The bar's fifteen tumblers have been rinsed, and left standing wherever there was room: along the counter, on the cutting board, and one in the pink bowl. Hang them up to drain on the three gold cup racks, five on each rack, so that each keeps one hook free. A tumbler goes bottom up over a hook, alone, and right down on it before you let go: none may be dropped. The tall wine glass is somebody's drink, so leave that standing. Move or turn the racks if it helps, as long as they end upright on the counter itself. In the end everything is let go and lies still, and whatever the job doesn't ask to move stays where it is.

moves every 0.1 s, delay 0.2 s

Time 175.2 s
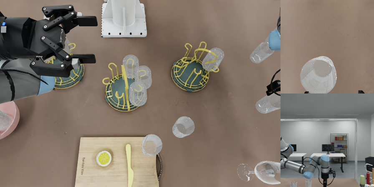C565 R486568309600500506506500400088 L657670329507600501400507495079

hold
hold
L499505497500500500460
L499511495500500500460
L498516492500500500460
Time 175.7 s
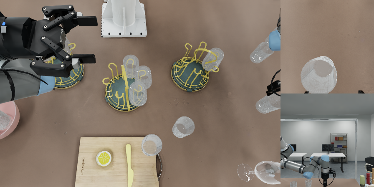C565 R486568309600500506506500400088 L657670329507600501400507495079

L497520491
L497522490499500500473
L497521491499500500488
L497522493
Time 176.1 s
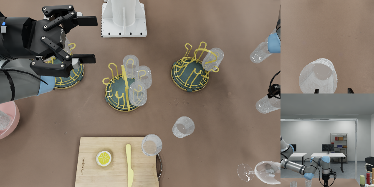C565 R486568309600500506506500400088 L657674327507600501400507495039

L497522496
L498522498
L498521499
L499520500
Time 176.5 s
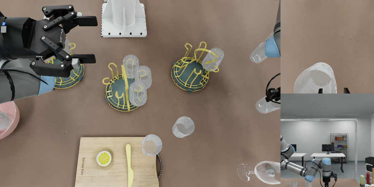C565 R486568309600500506506500400088 L657679325507600500400507494037

L499516500
L499515500
L499514500
L499511500
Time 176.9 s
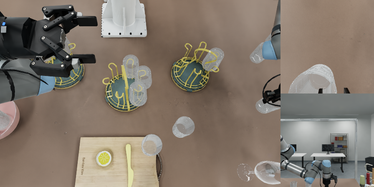C565 R486568309600500506506500400088 L657683325507600500400507494037

L498509500500501500463
L498508500500501500463
L498505500500501500463
L499503500
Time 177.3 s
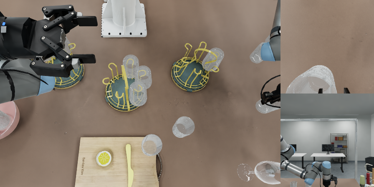C565 R486568309600500506506500400088 L657686325507600500400507494037

L499501501500500500478
L499499501500500500492
L499493501500500500493
L499487501500500500493
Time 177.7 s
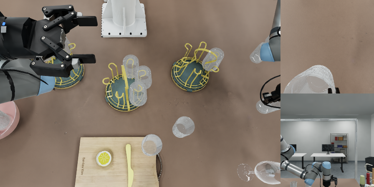C565 R486568309600500506506500400088 L657686325507600500400507495008

L499482501
L500480500
L500484500
L500489500
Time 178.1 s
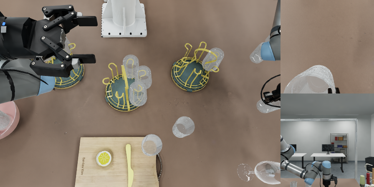C565 R486568309600500506506500400088 L657683325507600500400507495008

L500493500
L500496500
hold
hold
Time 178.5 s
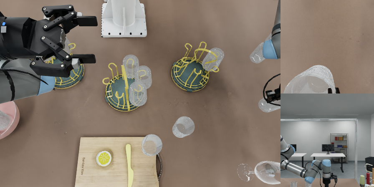C565 R486568309600500506506500400088 L657681325507600500400507495008

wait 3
L497501498500501501493
L490499492498502502493
L479496482495505503493
L465491470492508505493
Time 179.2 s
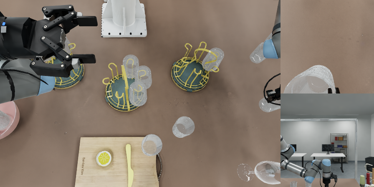C565 R486568309600500506506500400088 L656680325507600500400506495008

L448485459488512507493
L431479449485515509493
L415472441481519512493
L399464437478521514493
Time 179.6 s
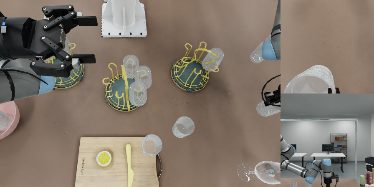C565 R486568309600500506506500400088 L648677317502600492400502502008

L385455435475524516493
L408463451481519513493
L399455454479521515493
L389446458478522517493
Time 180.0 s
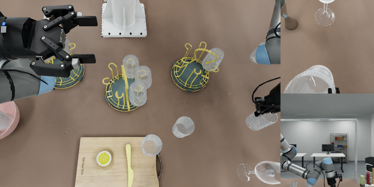C565 R486568309600500506506500400088 L621667301486595473403492522008

L410456468482518514493
L396445470479521516493
L385434475477523519493
L406446482482519515493
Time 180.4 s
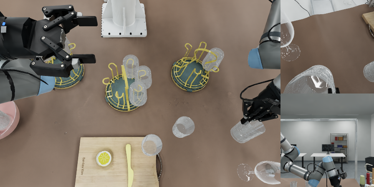C565 R486568309600500506506500400088 L598655291468587461410485540008

L394434487479522518493
L386424495478524520493
L408438499482520517493
L400427507480522520493
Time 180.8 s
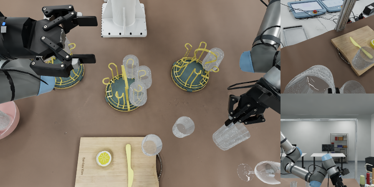C565 R486568309600500506506500400088 L572640287449573454421481559008

L397420516478524522493
L418435515483519518493
L413427523481522520493
L414421532481523521493
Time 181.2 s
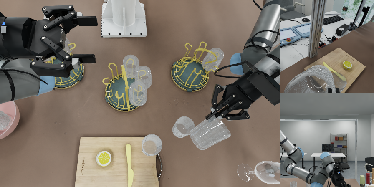C565 R486568309600500506506500400088 L552624288432557454435481573008

L411414541479526523493
L431431535483520519493
L435431540483521519493
L442433544484521519493
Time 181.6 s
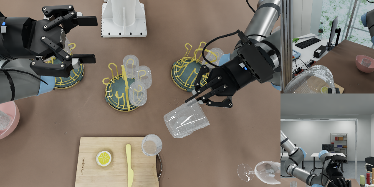C565 R486568309600500506506500400088 L532605296416537461453484587008

L445432548484521520493
L449434551484521520493
L457440549486520519493
L465449544488517516493
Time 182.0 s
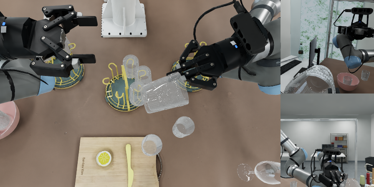C565 R486568309600500506506500400088 L517587307405516474473492596008

L473460537490514513493
L481471527493510510493
L488482518495507506493
L493490510497504504493
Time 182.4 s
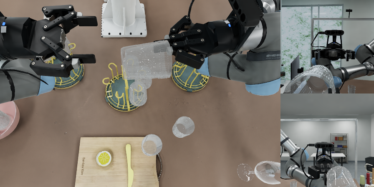C565 R486568309600500506506500400088 L510577316401504485485498599008

L495495505499502502493
L497498503
L497499502
L498500501
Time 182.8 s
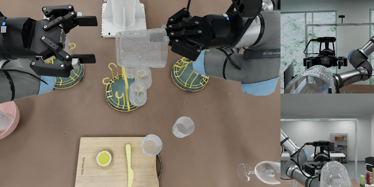C565 R486568309600500506506500400088 L509575318401500488488500599008

L498500501
hold
hold
hold
hold
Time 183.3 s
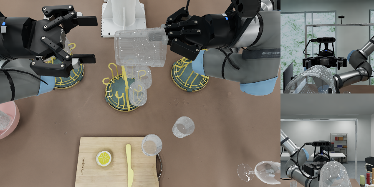C565 R486568309600500506506500400088 L508575318401500488488500599008

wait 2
R504504500
R508508500
R513512500
R517515500
R519516501
R519517501
